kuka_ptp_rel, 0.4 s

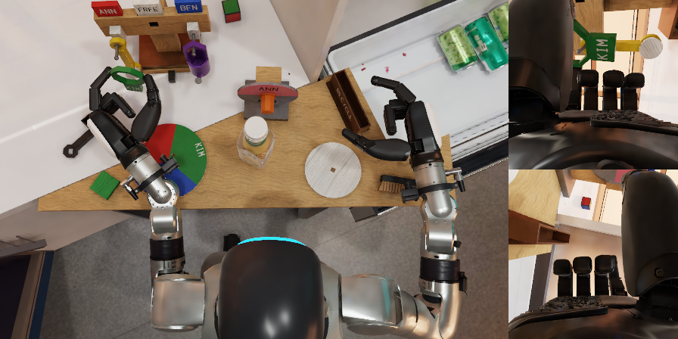R joints 12 -45 -20 -19 37 8 13, 331 -182 144, 47 83 31, 86 -50 5, 99, tips -67 41 191, -70 157 197, -56 85 122, -74 95 116, -93 101 109. L joints -3 15 8 -18 -9 0 36, 380 256 163, 87 -19 46, -17 -98 -9, 55, tips -25 -57 199, -26 -133 205, -29 -83 134, -49 -87 131, -70 -93 128. Camera 81 27 878, 18 0 -98, -1 -100 0

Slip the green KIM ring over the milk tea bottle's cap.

L: PTP_REL {A1 3.54, A2 9.35, A3 4.87, A4 6.11, A5 -9.07, A6 -11.01, A7 -18.84}
L: GRIP(40.6)
